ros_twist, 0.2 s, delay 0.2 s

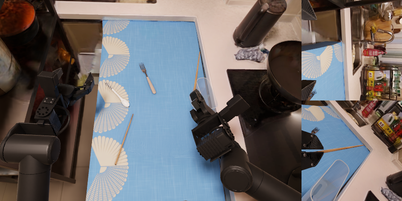R 489 -230 203, 87 -3 -48, -34 -76 -56, 6. L 591 214 204, 95 -17 -27, -17 -99 3, 108. Camera 148 -1 843, 44 -8 -89, -3 -100 7

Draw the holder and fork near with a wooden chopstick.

right_twist: {linear: {x: -0.011, y: 0.070, z: -0.222}, angular: {x: -0.96, y: 0.06, z: 0.45}}
right_gripper: {position: 0.000}
left_twist: {linear: {x: 0.000, y: 0.000, z: 0.000}, angular: {x: 0.00, y: 0.00, z: 0.00}}
left_gripper: {position: 0.108}
